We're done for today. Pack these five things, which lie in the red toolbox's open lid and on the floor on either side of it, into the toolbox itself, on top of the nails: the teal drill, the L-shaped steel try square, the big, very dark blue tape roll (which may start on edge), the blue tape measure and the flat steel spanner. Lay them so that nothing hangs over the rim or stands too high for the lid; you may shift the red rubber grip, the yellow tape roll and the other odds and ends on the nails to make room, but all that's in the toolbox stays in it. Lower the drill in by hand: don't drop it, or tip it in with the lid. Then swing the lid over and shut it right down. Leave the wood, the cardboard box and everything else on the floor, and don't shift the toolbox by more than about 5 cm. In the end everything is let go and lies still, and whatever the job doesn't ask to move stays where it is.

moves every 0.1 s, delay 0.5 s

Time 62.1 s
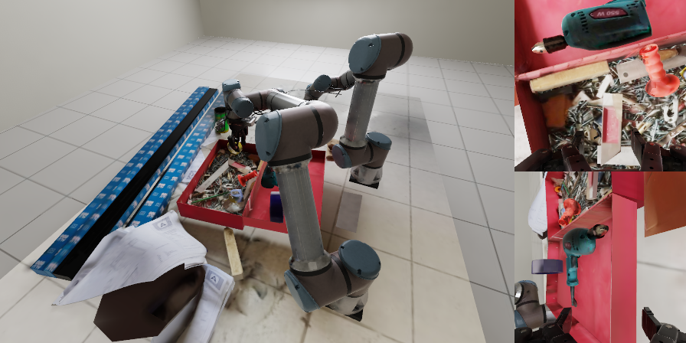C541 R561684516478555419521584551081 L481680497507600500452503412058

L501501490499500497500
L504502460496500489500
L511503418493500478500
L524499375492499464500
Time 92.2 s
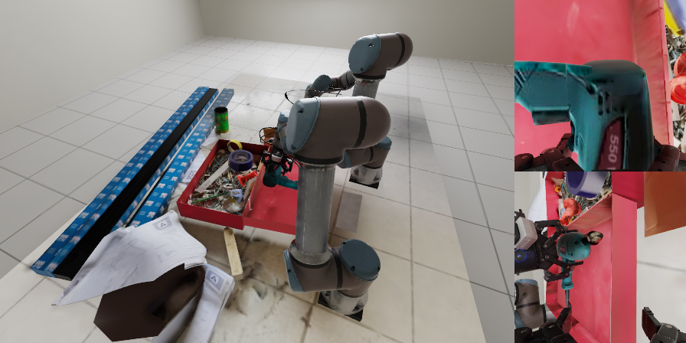C541 R561684516478555419521584551081 L522699474486599503406486531082

L501487499
L501492501
L500494501
L500495501
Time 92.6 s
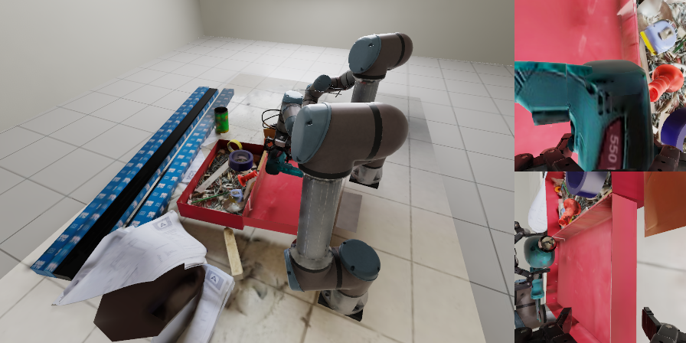C541 R561684516478555419521584551081 L525679471486599504406486531082

L500496501
L500496502
L500497502
L500497502
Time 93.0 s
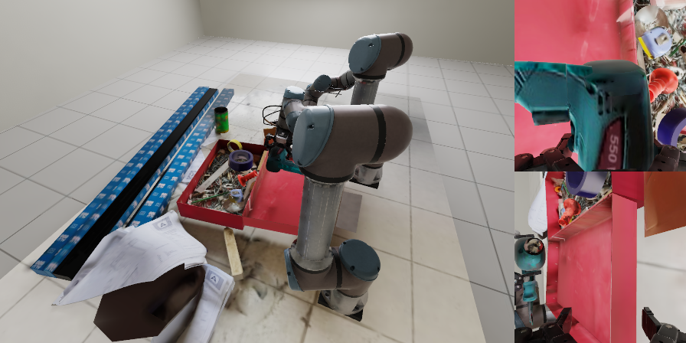C541 R561684516478555419521584551081 L525675470486599503406486531082

L500497502
L500497502
L500497502
L500497502
L500497501
L500498501
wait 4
L495501500
L479503501500501499490
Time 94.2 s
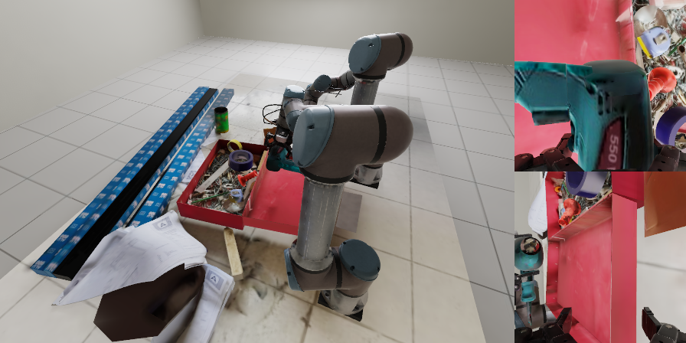C541 R561684516478555419521584551081 L525674471486599504406486531082

L455505501500503499490
L426510500500505499490
L399514496500508500490
L375517489501509500490
L397515488501508500490
L386517479501508501490
L380518470501509501490
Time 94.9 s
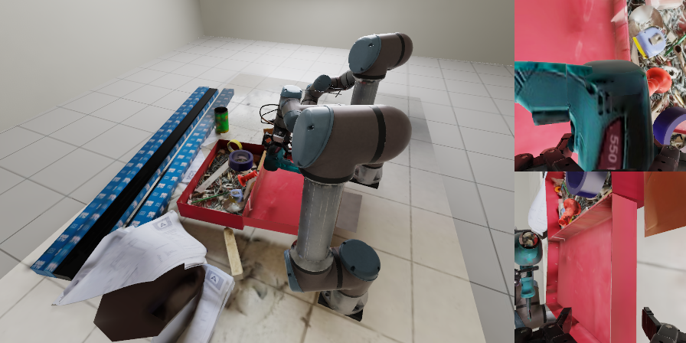C541 R561684516478555419521584551081 L521674471487599505406486532082

L404515474500507501490
L397517466500507502490
L401517461500507502490
L406517459500506502490
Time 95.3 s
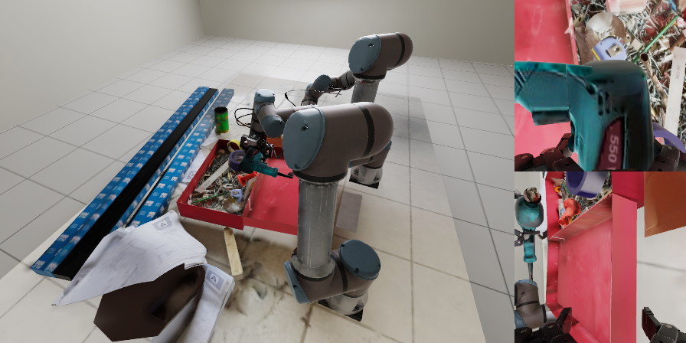C541 R561684516478555419521584551081 L495677470487599506408486538082

L422515463500505502490
L447511473500504501490
L468507483
L483505491
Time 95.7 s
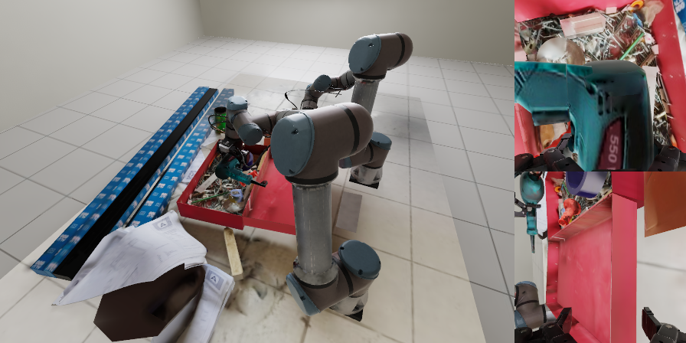C541 R561684516478555419521584551081 L473680465487599508411485543082

L492503496
L496503498
L499502499
L499502499
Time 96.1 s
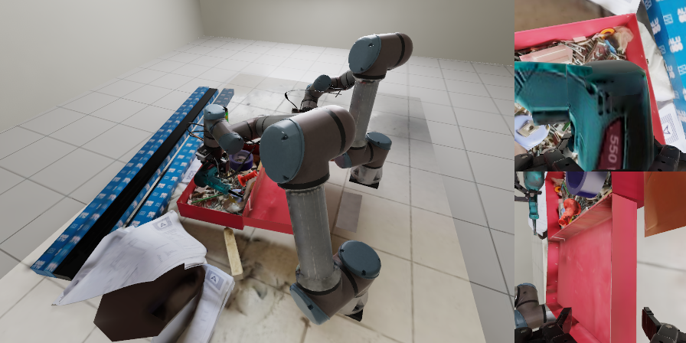C541 R561684516478555419521584551081 L451684455485599508413483547082

hold
hold
hold
hold
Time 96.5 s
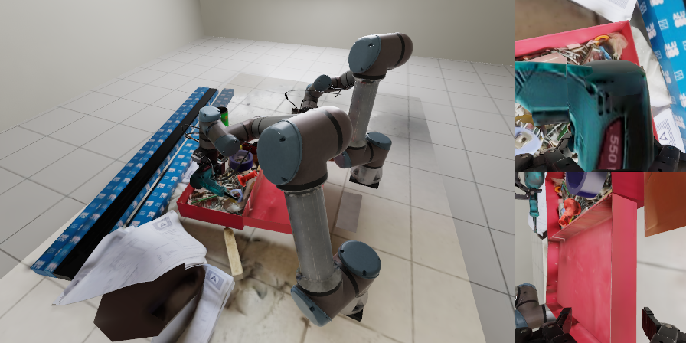C541 R561684516478555419521584551081 L448684454485598509414483548082

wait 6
L500505500
L500510500
L501516500
L501520499
L501523499
L501523500
L501524500
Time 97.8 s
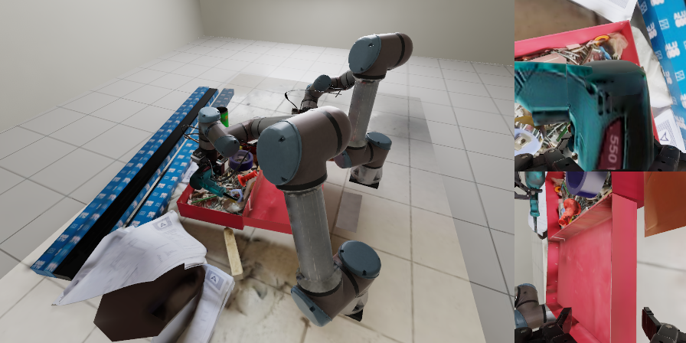C541 R561684516478555419521584551081 L448685454485599509414483548082

L501523500
L501519499
L501517499
L501516499
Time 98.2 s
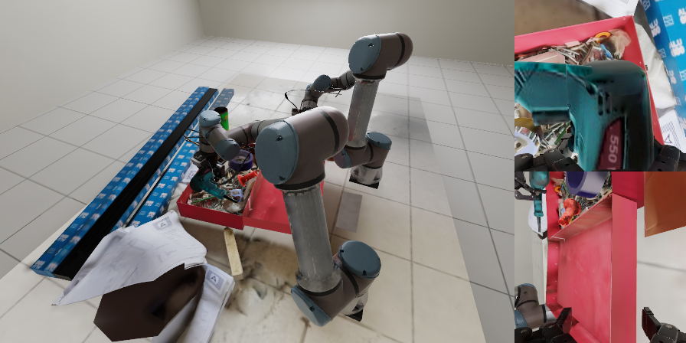C541 R561684516478555419521584551081 L448689454485598509414483548082

L501515499
L501515499
L501515499
L501514499
